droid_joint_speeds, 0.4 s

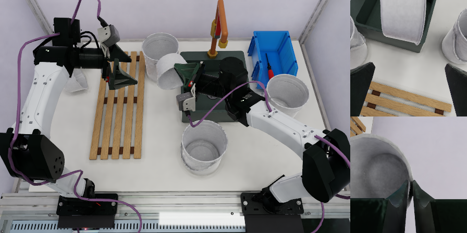R joints 34 82 55 19 -34 -88, 346 3 302, 37 92 -11, 14 6 99, 5. L joints -4 90 90 -48 65 41, 339 141 309, 23 -92 -32, -96 -27 7, 87. Camera -171 1 943, 48 1 -88, 0 -100 -1

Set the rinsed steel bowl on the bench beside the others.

[0.03, 0.07, 0.17, -0.12, -0.11, 0.00, 1.00, -0.01, 0.03, 0.03, -0.03, 0.00, 0.02, 0.00]
